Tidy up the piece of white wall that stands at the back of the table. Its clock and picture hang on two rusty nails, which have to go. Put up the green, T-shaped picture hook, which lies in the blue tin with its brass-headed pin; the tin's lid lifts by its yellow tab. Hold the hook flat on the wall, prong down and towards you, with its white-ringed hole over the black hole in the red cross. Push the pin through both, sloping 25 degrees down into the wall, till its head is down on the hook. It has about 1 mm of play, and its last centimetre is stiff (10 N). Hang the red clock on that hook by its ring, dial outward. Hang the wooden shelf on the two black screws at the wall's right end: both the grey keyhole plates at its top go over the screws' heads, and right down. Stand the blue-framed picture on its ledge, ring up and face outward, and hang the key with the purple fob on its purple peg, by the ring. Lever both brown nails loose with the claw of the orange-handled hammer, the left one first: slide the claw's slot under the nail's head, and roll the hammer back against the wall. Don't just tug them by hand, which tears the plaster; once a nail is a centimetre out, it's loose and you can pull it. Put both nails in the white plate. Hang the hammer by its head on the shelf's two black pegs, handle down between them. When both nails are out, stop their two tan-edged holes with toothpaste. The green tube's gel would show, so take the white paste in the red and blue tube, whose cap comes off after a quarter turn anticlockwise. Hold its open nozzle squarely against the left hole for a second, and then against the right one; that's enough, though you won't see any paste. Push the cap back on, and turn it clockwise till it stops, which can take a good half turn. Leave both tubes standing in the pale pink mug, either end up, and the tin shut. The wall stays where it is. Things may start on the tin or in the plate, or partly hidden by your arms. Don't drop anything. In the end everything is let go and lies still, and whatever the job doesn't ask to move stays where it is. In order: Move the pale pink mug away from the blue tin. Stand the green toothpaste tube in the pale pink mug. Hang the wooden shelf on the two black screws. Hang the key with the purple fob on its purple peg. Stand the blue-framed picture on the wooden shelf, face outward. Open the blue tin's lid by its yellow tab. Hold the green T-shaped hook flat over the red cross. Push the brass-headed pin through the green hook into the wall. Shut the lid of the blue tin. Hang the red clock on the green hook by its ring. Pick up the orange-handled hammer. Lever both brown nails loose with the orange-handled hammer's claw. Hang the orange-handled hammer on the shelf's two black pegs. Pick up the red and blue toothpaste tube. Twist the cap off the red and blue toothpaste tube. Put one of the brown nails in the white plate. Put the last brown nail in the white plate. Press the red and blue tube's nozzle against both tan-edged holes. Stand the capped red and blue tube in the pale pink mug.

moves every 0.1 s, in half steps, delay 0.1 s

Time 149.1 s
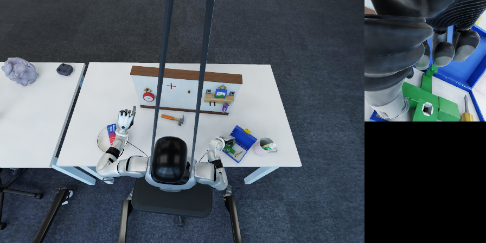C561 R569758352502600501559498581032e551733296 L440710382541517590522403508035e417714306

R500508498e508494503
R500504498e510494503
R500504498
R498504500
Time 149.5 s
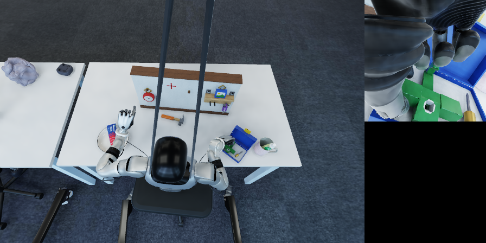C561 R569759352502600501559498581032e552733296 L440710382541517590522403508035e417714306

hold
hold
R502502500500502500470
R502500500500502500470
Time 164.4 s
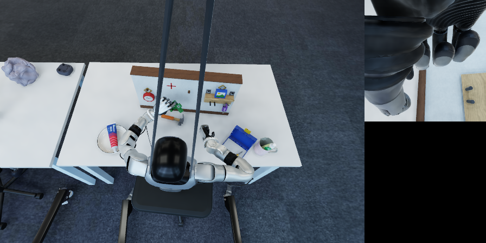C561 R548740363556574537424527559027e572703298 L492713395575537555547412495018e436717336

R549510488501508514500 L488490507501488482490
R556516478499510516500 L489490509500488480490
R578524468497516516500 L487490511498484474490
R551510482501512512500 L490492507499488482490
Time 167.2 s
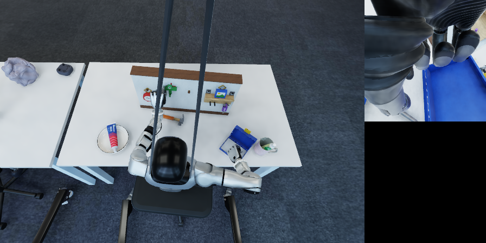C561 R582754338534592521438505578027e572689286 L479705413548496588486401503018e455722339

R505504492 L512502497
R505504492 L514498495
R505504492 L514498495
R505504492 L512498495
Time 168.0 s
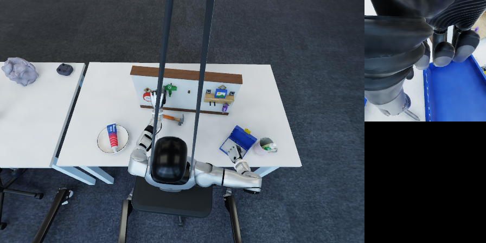C561 R583754337535592520438506578027e572689286 L479705413548496588486401504018e455721340

L512498495
L510498495
L506498498
hold
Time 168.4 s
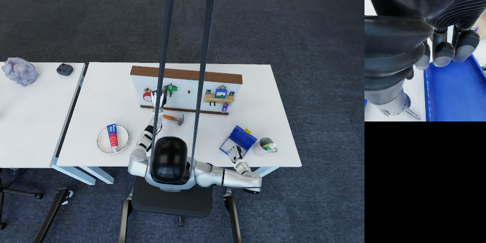C561 R583754337535592519438507578027e572689286 L481705413549496587486401503018e455721340

hold
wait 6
R500506500500500500495
R502512500500500500495
R500518500
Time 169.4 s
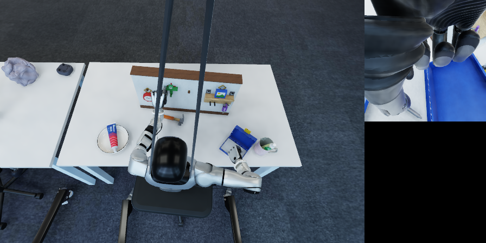C561 R583755337534592519439506579027e572690285 L481705413549496587486401503018e455721340

R502520498
R500520498
R500512498
R500512500
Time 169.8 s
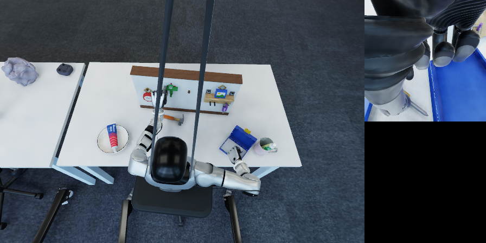C561 R583758337534592519439506579026e572693284 L481705413549496587486401503018e455721340

R500514500
R500518502
R500516500
R500510500
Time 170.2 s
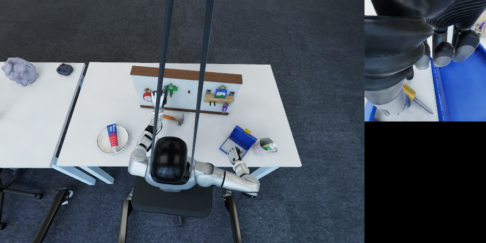C561 R583760337534592519439506579026e572695283 L481705413549496587486401503018e455721340

hold
hold
hold
hold
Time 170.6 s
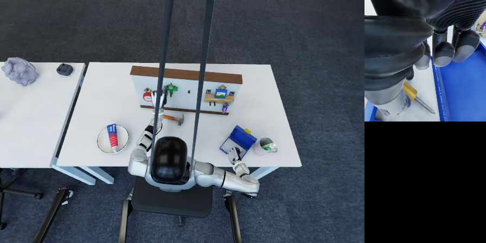C561 R583760337535592520438506578026e572696283 L481705413549496587486401503018e455721340

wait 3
R498502498500500500476
R498502498500500500476
R498498500500500500491
R498498500500500500491
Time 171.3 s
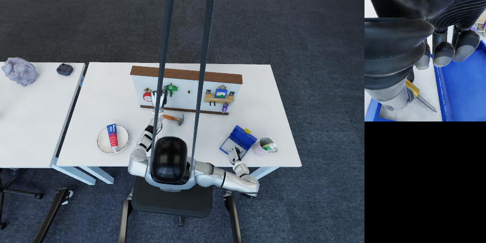C561 R583761337535592519439507579012e572696283 L481705413549496587486401503018e455721340

R500500500500500500491
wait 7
R494474504502500502491
R492450507504502504491
R482434523513508509491
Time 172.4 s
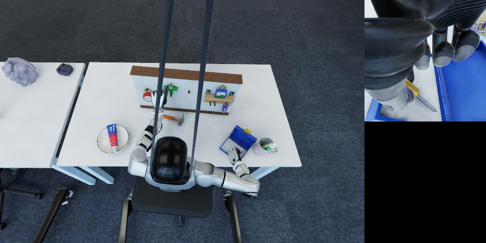C561 R583758335535592517438509578012e572693284 L481705413549496587486401503018e455721340

R469432544523512514491
R456440554530516520491
R452444554530518524491
R463460541523514518491
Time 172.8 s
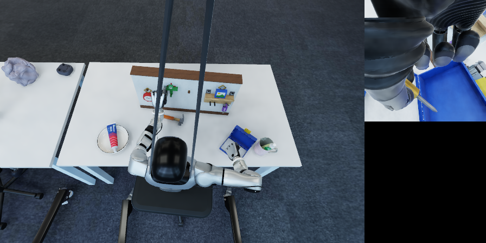C561 R577748343527592527445492583012e572688286 L481705413549496587486401503018e455721340

R461460541523514518491
R455458544526514522491
R461464537521510518491
R457462537522506520491
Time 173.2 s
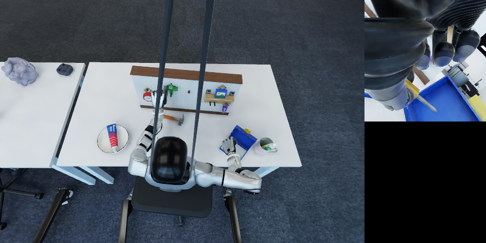C561 R570743349518591537454475585012e572691285 L481705413549496587486401503018e455721340

R453458540522506522491
R457462535520506521491
R455460536520504521491
R449458536522504524491
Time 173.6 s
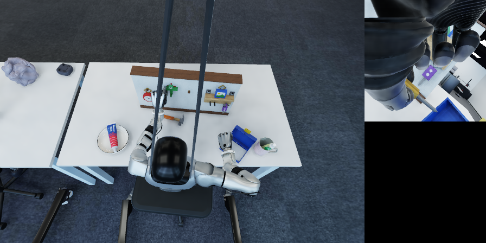C561 R563737355509589546462461584012e572696285 L481705413549496587486401503018e455721340

R454462532520502521491
R452462530520500521491
R446458534520500525491e489558509
R450462530518500523491e487554509
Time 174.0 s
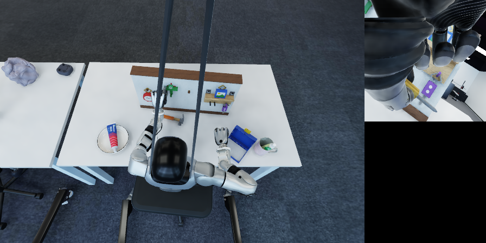C561 R555732361496583556472446579012e571704286 L481705413549496587486401503018e455721340

R448460530518496523491
R446452532522494522491
R450460528518494523491
R448462526518494523491
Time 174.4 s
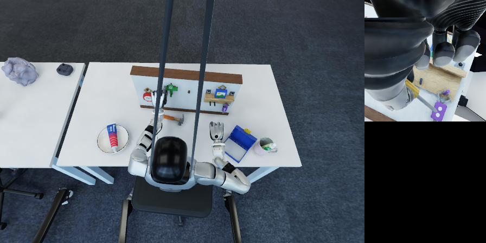C561 R548727366485576563479436573012e568713289 L481705413549496587486401503018e455721340

R444458528518492525491
R448458526518492523491
R450460524516492521491
R444456528518490525491
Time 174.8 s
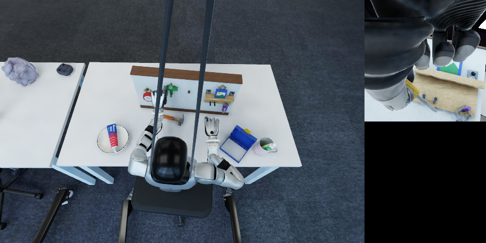C561 R538721372471567568487426566012e564721296 L481705413549496587486401503018e455721340

R450460526518490523491e467538537
R450464524516488521491e465534535
R446458526518486521491
R450456526517488519491
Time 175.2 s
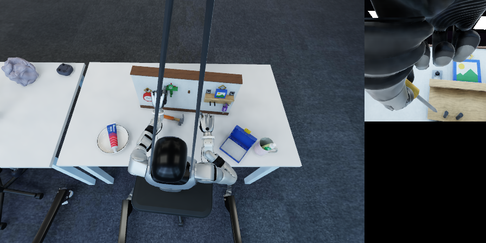C561 R528715377456555571494419559012e558727303 L481705413549496587486401503018e455721340

R448460524516486521491
R440460525516482523491
R446462522514482521491
R444462522513480519491 L500502502
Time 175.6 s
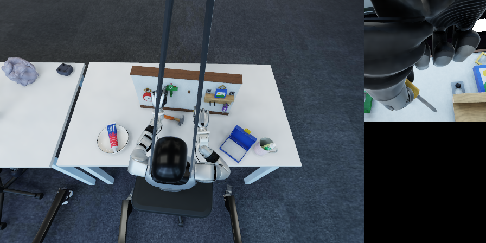C561 R519709382444542571501414551012e552729310 L481705413549496587486401503018e456721340

R438460523515478519491 L500502506498498500490
R439460521515480519491 L501500508
R439462521513478517491 L503496508498498502490
R435458521513474519491 L501496510
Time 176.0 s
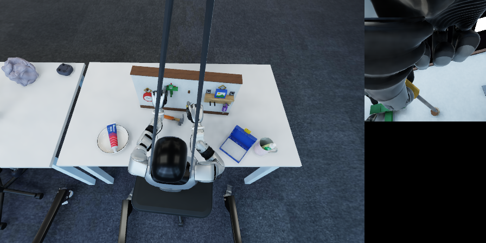C561 R510704386432531567505411546012e547730317 L481705413549497587486401504018e456721340

R439458519513476517491 L501498508
R439460519513474515491 L500498506
R441458519513476515491 L500498504
R441460517513476513491e462490533 L500498504
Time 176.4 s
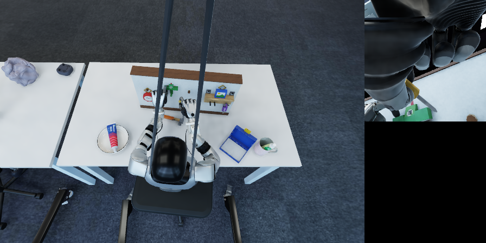C561 R499698390421520557507409541012e542728323 L481705414549497587487401504018e456720341

R451468518511480511491 L500496504
R461474519511484507491 L500498504
R467476517508488505491 L500498504
R473478512506490506491 L500496504
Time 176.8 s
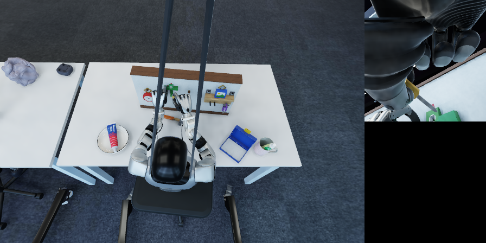C561 R493696393415515551508408539012e537727327 L481705414549497587487401503018e457720341

R481482509506492506491 L500498504
R485486511506494504491 L500498504
R487486511506496504491 L500496504
R487484511506498502491 L500496504
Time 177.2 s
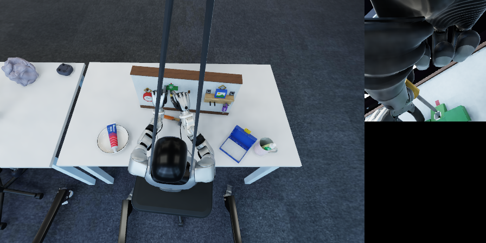C561 R490696397414513549508408539012e535725329 L481705414549497587487401503018e457720341

R487484509506498502491 L500498504
R488484507506498502491 L500496504
R490484503506496502491 L500496504
R492482499506496502491 L500496504
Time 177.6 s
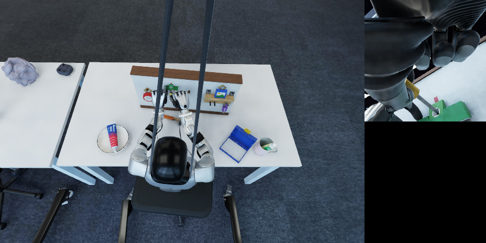C561 R489697399414513549508408538012e534724330 L481705414549497587487401503018e457720341

R492478495506496504491 L500496502
R492476495506498504491 L500496502
R492478495506498502491 L500496502
R492478495506498502491
